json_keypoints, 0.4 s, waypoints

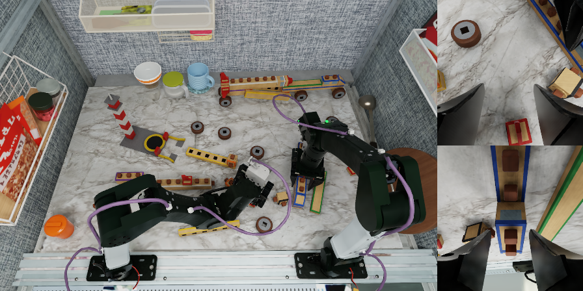R 244 -254 47, 0 0 -100, -23 -97 -1, 49. L 244 -113 63, 73 -59 -35, -63 -78 0, 61. Camera -117 3 859, 54 1 -84, -1 -100 -2
{"right": {"points": [243.7, -254.9, 166.9, 252.3, -220.7, 47.1, 236.2, -288.1, 46.7]}, "left": {"points": [157.2, -42.3, 105.9, 219.0, -144.2, 63.1, 269.9, -81.5, 63.5]}}

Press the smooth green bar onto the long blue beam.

{"right": {"points": [244.6, -260.6, 191.9, 252.4, -225.8, 72.2, 236.1, -292.9, 71.6]}, "left": {"points": [157.5, -42.3, 106.5, 218.8, -144.5, 63.4, 270.0, -81.2, 63.1]}}
